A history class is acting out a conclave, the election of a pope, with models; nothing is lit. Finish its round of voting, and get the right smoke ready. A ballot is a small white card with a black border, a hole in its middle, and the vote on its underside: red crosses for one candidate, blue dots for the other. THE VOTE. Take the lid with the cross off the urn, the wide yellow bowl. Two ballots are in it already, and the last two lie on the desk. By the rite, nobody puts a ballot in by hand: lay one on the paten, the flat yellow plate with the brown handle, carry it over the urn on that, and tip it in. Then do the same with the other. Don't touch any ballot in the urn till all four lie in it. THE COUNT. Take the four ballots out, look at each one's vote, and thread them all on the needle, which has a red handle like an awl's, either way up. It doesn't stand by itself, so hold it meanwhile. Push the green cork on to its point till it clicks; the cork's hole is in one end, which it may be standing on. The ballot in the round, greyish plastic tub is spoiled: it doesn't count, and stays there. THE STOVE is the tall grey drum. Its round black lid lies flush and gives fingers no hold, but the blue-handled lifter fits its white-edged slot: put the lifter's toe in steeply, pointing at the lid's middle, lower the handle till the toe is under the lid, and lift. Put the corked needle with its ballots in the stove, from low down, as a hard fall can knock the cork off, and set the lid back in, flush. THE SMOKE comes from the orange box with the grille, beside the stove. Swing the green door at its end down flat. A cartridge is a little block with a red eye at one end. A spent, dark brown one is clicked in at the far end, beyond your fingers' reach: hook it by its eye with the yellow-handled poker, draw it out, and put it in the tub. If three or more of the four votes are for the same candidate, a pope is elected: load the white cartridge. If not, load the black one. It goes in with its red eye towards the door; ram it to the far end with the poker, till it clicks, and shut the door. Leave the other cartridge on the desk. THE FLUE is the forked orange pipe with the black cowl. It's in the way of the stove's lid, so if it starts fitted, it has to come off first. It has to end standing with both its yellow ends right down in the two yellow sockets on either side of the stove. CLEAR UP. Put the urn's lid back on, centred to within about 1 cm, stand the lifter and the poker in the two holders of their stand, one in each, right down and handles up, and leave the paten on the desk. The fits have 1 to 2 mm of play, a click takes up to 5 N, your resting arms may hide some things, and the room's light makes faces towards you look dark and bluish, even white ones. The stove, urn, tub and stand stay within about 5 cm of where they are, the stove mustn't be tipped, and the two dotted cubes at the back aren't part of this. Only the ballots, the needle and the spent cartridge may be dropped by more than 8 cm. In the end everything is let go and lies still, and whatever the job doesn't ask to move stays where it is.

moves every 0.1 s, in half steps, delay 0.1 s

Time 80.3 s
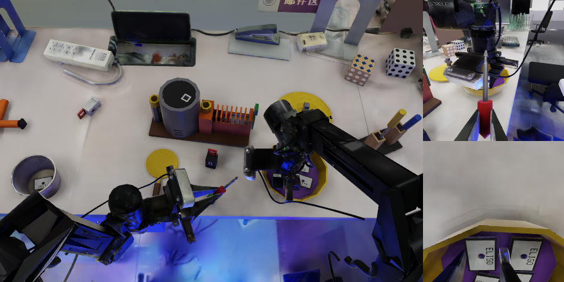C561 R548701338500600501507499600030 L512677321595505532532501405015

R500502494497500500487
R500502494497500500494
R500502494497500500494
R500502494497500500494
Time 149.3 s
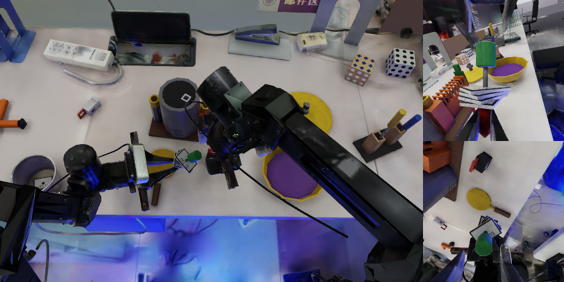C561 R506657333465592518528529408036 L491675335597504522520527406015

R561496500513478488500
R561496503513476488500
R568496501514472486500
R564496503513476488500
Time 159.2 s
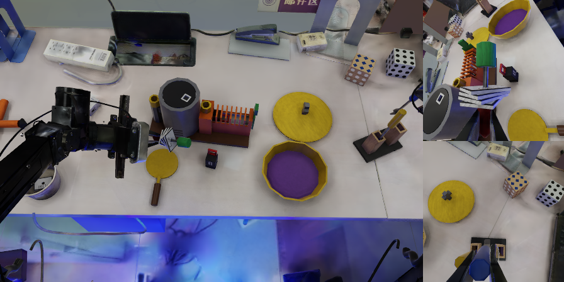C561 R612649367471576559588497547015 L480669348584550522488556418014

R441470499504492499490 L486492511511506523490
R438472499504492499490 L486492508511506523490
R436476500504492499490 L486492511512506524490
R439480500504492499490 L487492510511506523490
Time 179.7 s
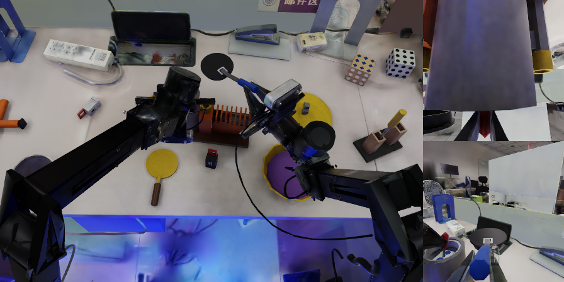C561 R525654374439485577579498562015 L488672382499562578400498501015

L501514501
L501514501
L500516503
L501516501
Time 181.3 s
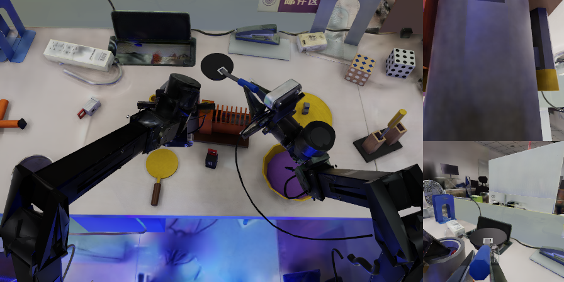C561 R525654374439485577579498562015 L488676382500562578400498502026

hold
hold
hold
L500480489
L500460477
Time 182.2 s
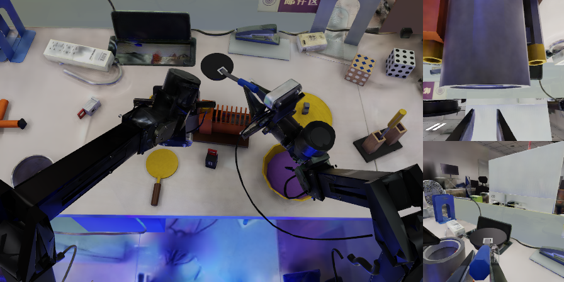C561 R525655374439485578579499562015 L488664376501562578400498503026

R462504475 L446464488499486501500
R457502472501502501490 L427476496500482500500
R465500475 L431484500500484500500
R465498475 L432486499500484500500
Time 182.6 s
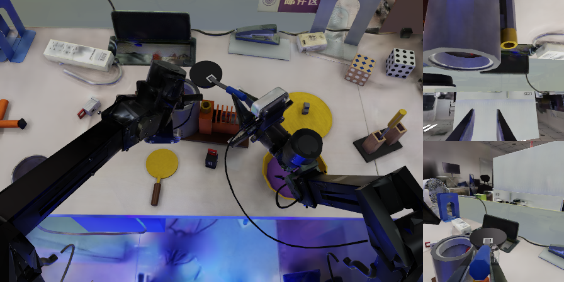C561 R517656368438485577578499563015 L477658375494562578400498494026

R462500475503502503490 L428486497500484500500
R461498474 L428484497500482500500
R467500477 L432484499500484500500
R475500483 L443488499499486499500
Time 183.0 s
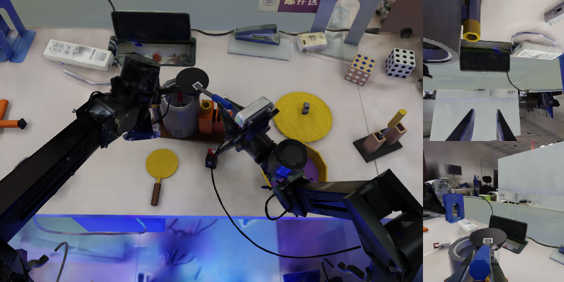C561 R510657364438484577578499563015 L465656375487562577401498485026

R478500485 L449490499499488499500
R483500488 L460492496499490499500
R486498491 L472490497501492499500
R490498493 L477492497
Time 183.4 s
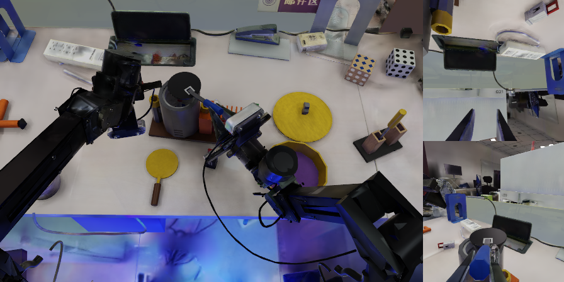C561 R506657361438484577578499562015 L457654375482563576402498479026

R490498493 L479494498500494500500
R492498494 L480494500
R492498494 L483494500500496500500
R492498494 L483492500
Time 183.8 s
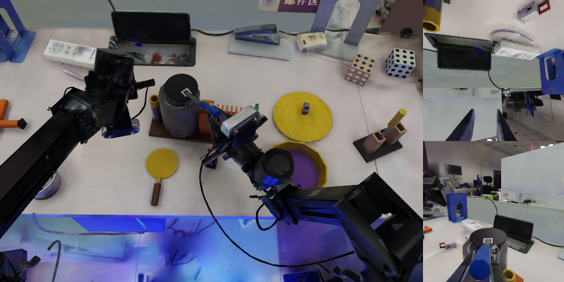C561 R504658360438484577578499562015 L453654375480563575403497476026

R492496494 L484490498501496499500
R493496496 L487492498
R497496497 L494496497
R499496499 L497496497
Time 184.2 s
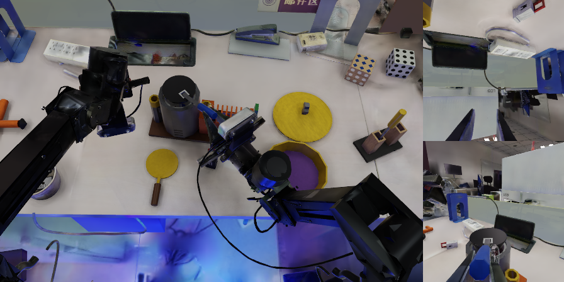C561 R503658359438484577578499562015 L451653376478562575403498474026

L500496497
R500496500 L500496497
hold
hold
hold
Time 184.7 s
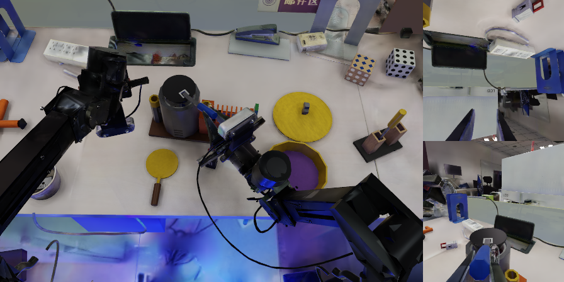C561 R503657359439484577578499562015 L451653375478563575403498474026

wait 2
R497502500500500503490
R497506500499502504490
R497504500
hold
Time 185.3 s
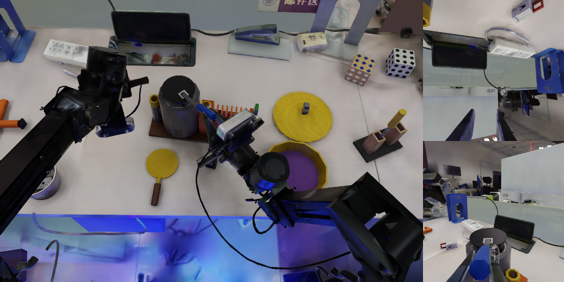C561 R503658359439484578579499561015 L451653375479563575403498474026

R501504501
R500510500
R500514500
R501516499
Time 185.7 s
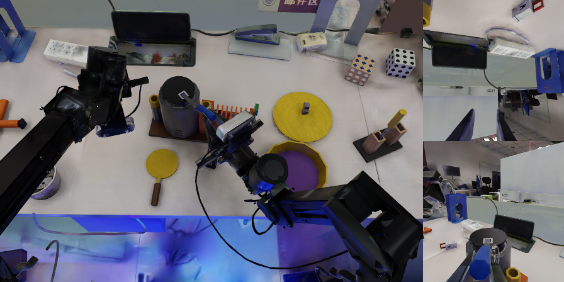C561 R503660359440483578579500561015 L451653375479563575403498474026

R501512499
R500512500
R500512500
R500514500
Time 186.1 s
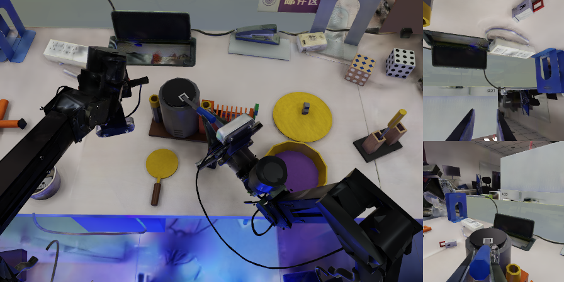C561 R503662359440483578579500561015 L451653375479563575403498474026

R501510501
R501506501499498499490
R500504503
R500504503499496496490
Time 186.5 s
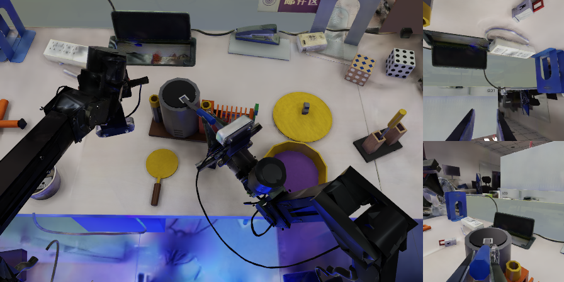C561 R503663360440483578579500561015 L451653375479563575403498474026

hold
hold
hold
hold
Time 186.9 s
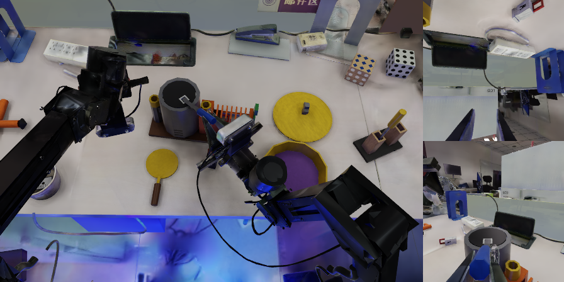C561 R503663360439484577579499562015 L451653375479563575403498474026

hold
hold
hold
hold
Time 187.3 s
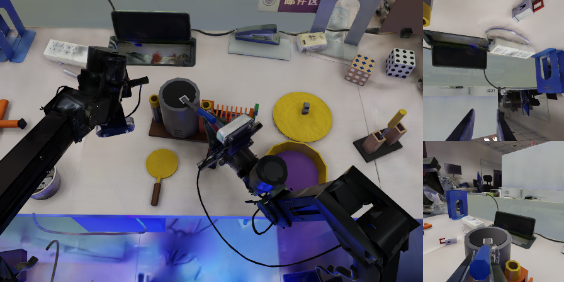C561 R503663360438484577578499562015 L451653375479563575403498474026

R497494503492502494490
R493488504483502488490
R490486507479504484490
R490486507478504483490
R491486508478504483490
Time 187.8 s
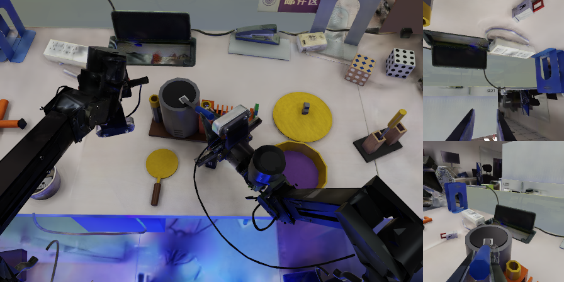C561 R501660361438498579579499562015 L451653375479563575403498474026

R493486510478502483490
R491488511476502481490
R491488511476502481490
R491490511476502481490
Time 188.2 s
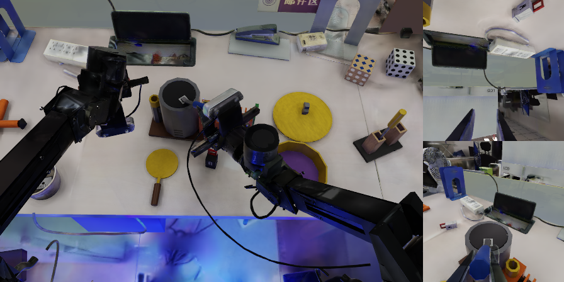C561 R499657363440516578579498561015 L451653375479563575403498474026

R491490511476502484490
R493490513475502483490
R493490513475502483490
R491492514475502483490
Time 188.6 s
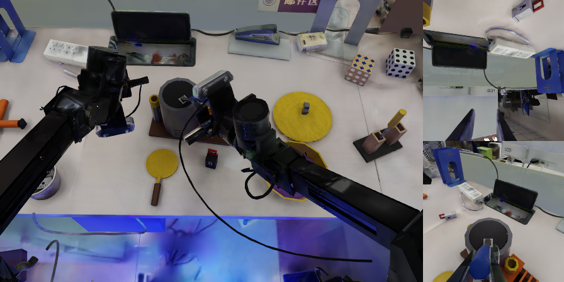C561 R498653365443533575579499561015 L451653375479563575403498474026

R491498514475502483490
R490500515475502483490
R490498515476502481490
R490498515478502483490
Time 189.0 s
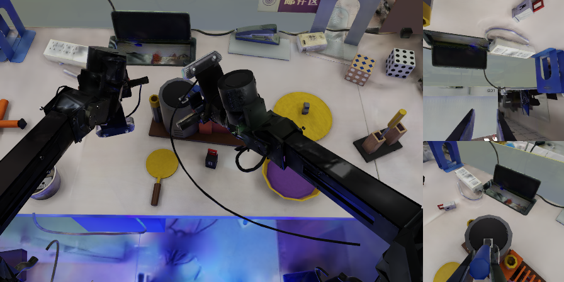C561 R495651369447550569579499561015 L451653375479563575403498474026

R491500514479502484490
R493502513480502485490
R494502511482502487490
R494502511482500487490
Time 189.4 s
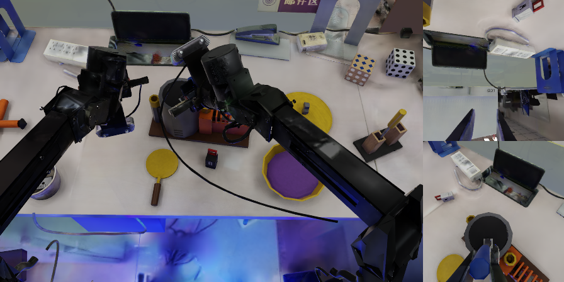C561 R493650371453563562579499562015 L451653375479563575403498474026

R494502511482500487490
R493504510483502488490
R494502508483502488490
R497504506489502494490
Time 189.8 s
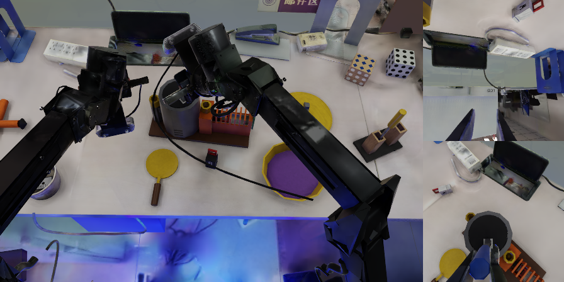C561 R491649374458572555579499562015 L451653375479563575403498474026

R500506500494500497490
R500504500
hold
R500500503
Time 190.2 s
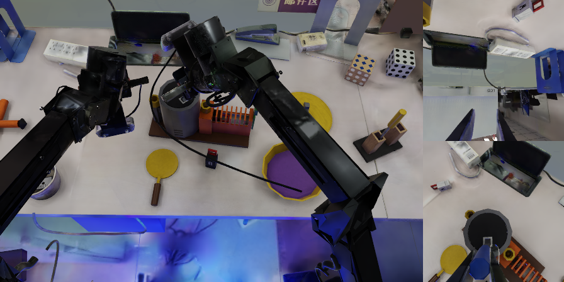C561 R492650374459574554579499561015 L451653375479563575403498474026

R499498501
R501494499
R503492497
R504492496
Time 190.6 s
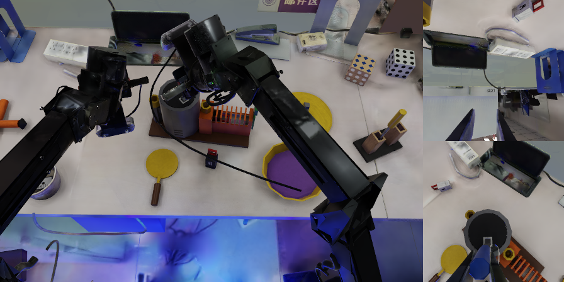C561 R492649373459574554579499561015 L451653375479563575403498474026

R504490493
R506486492503502503490
R509480489506502503490
R509472486510500507490
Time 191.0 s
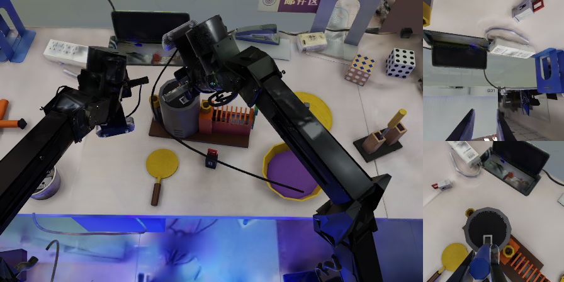C561 R493647372459574554579499561015 L451653375479563575403498474026

R510470485511500509490
R506476492510500507490
R499482499507500504490
R496492501
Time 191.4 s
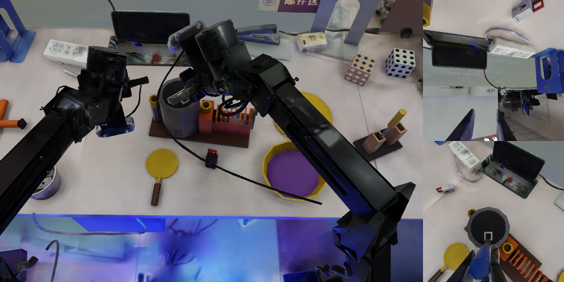C561 R495644370456570557579499561015 L451653375479563575403498474026

R497496500
R497496500
R499496501
R499494501
R500496500
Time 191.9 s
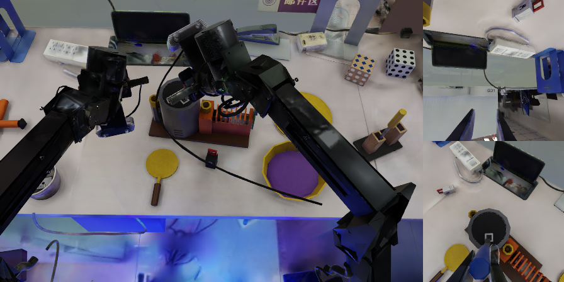C561 R494644370456569557579499561015 L451653375479563575403498474026

hold
hold
hold
hold
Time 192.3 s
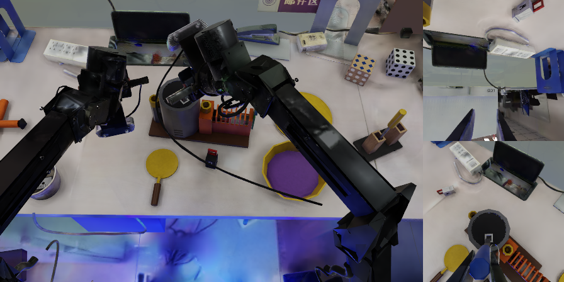C561 R494644370456569558579499561015 L451653375479563575403498474026

hold
R525498501497502500490 L510506496497502500518
R549498502 L521510491496504499518
R571498504496502499490 L530514485494508500510
R576498504497502497490 L534518484493510501500
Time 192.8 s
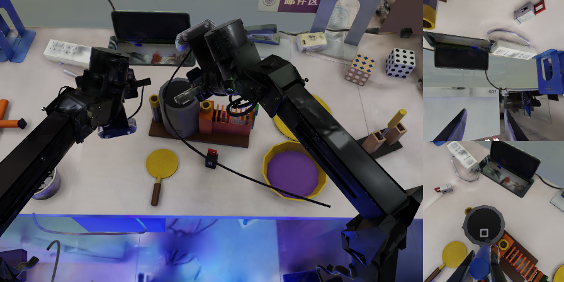C561 R502643370458570558580500560015 L454653374481564575403498476043

R568500501 L529518484493508501500
R565502498497500497490 L530522482492508500500
R569502500496502499490 L531526481492510500500
R566504500 L531526481492510500500
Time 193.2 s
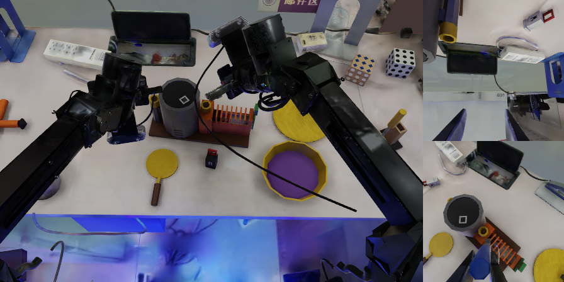C561 R516642371460571558582499558015 L460656371485566573402497482043

R568506499496500499490 L531524481490510501500
R571506499494500497490 L534524481490510501500
R568506499 L531526481492510500500
R569508497494500497490 L533530482492510500500
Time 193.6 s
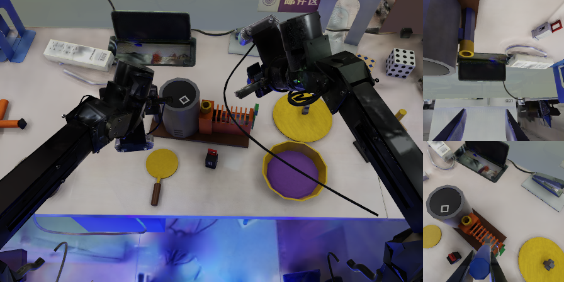C561 R530642371462572558583499556015 L466659368490569571401497489043

R571510496494502497490 L534532481490510501500
R567510494494500497490 L533528482493508501500
R568510496494500497490 L534534481490508501500
R571510496493500498490 L533534482490508501500
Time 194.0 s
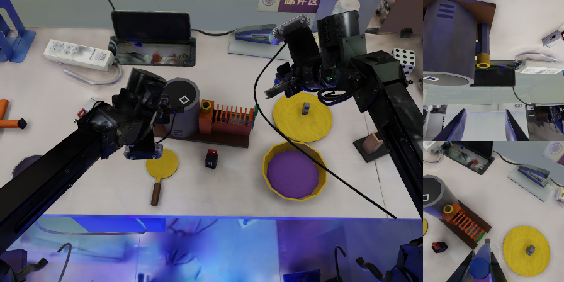C561 R543643371465574558584498554015 L472663365494572569400497495043

R567512494493500498490 L530532482490508501500
R567512494493500498490 L531532481490510501500
R568514493493500498490 L531536481490510501500
R564514494493500498490 L529536481490510501500
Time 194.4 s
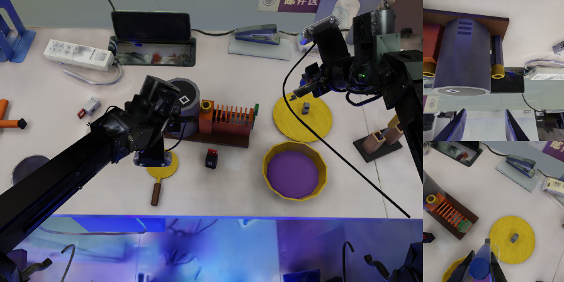C561 R557644371467576557586499551015 L479667362498575566400497501043

R567514494493500498490 L530536482490508501500
R568514493494498500490 L533536482490508501500
R564514494494500500490 L531534481491508503500
R565516496494500500490 L531534481491510503500
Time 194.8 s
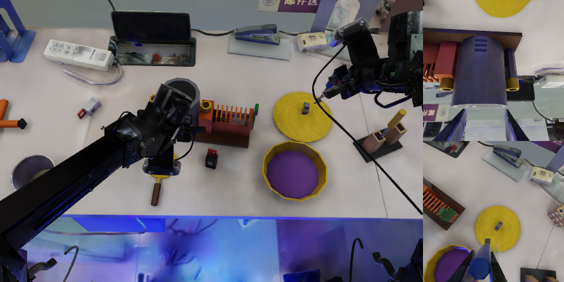C561 R572645371471577556587498549015 L485671359501578563400497506043

R567518494492500500490 L529536481490510501500
R564518494492500500490 L527536482490510501500
R564520494492500500490 L530534482493508501500
R564520494493498501490 L533536482493510501500
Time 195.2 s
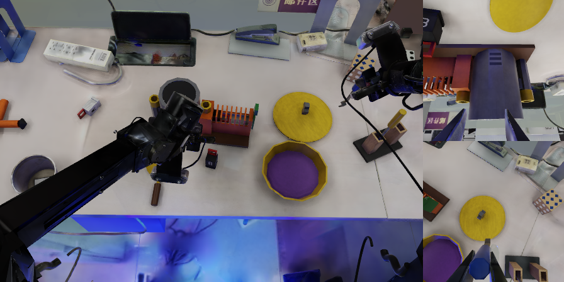C561 R584647370473579555588498547015 L490676355505580560401497512043

R562520496493500501490 L531536484493508501500
R562522496493500501490 L529536484492508500500
R565522496493500501490 L530536482492508500500
R562522496493500501490 L529534484493508501500
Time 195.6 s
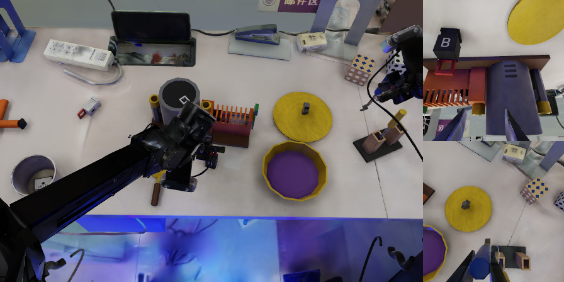C561 R598649370476581554589497545015 L496681353508582556402498517043

R564524494493500501490 L530536482493510501500
R562524493494500503490 L529536484493510501500
R560524493494500503490 L527534485493508501500
R550522494494500503490 L523530486493506501500
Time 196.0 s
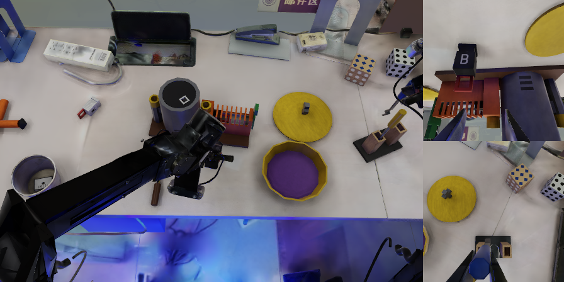C561 R612653369479583552591497542015 L501686350511584553403498523043

R537520495494498503490 L517526489493506501500
R528518495496498504490 L514518492496504501500
R523516495496498504490 L511516495496504501500
R517512498497498506490 L511516495
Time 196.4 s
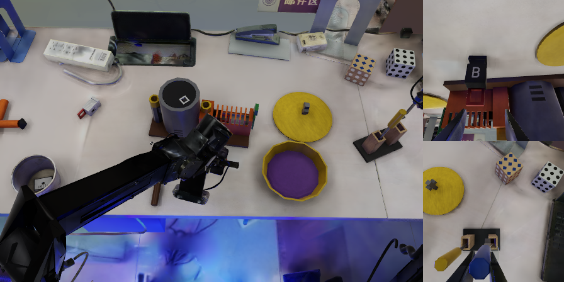C561 R619655369480584551591496542015 L504688348512586550403499525043

R509510497497498506490 L507512496
R503514497497498506490 L504512496
R500518497497498506490 L507512496497502500500
R503522497497500506490 L507514496
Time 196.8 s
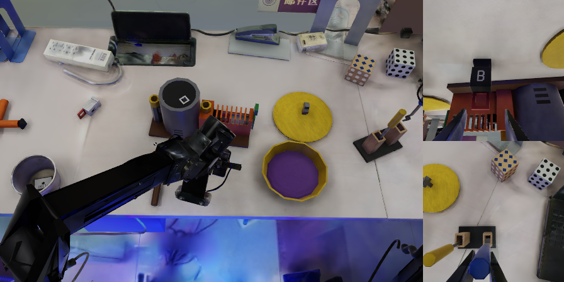C561 R621656369480584551591496542015 L505689348512586549403499526043

R504522499497500506490 L509516495497504500500
R504520499 L509514495
R500514500 L504512496
R497512500497498506490 L499512496
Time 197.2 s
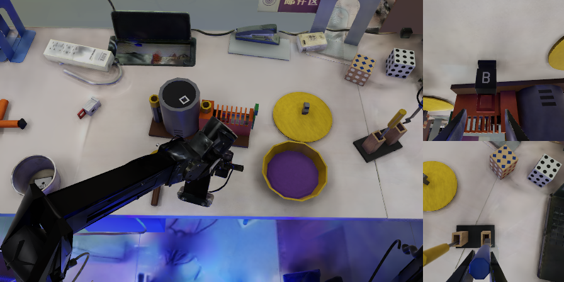C561 R623658369480584550591497541015 L507690347514586549404500527043

R496508499497498506490 L499512496
R496508499 L499512496
R494506497 L499508499
R494506497 L500504500
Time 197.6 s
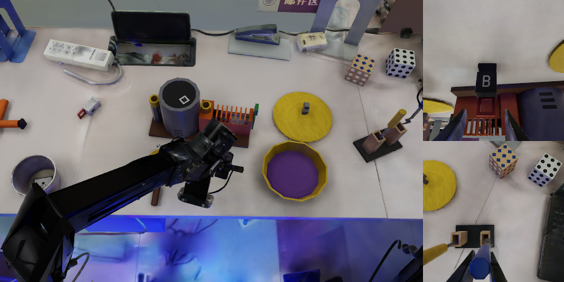C561 R623659369480584550591497541015 L506691347513587548404500527043

R496506499
R497502500
hold
hold
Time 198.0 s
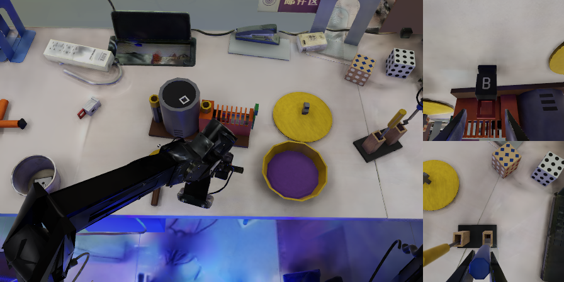C561 R622659369478584549591499542015 L506692347513587548404499527043

hold
hold
R501508499 L501516507
R501516499 L501530513500498500500
R501514499 L503526511
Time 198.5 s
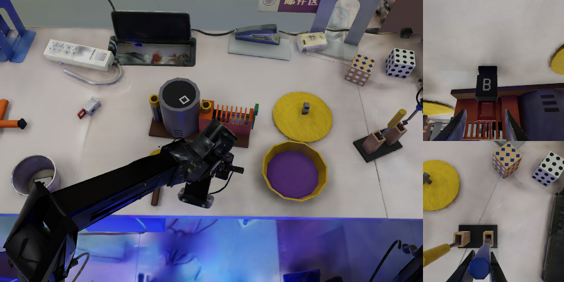C561 R622661368477585548591500542015 L507694348513587548404499528043

R501506501 L501524510
R501502501 L501520510
R501502501 L500522508
R500502500 L498518507
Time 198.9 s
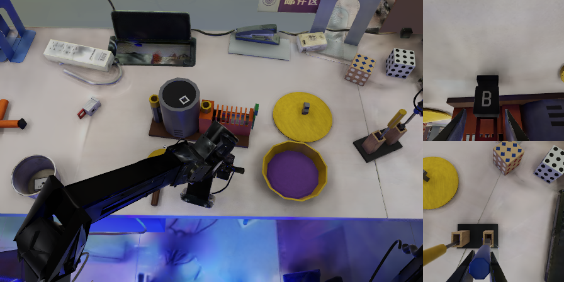C561 R622663369477585548591500542015 L507698349513587548404499527043

R500500500 L500516506
R500500500 L500516506
R500500500 L499516504
R500502500 L499516504
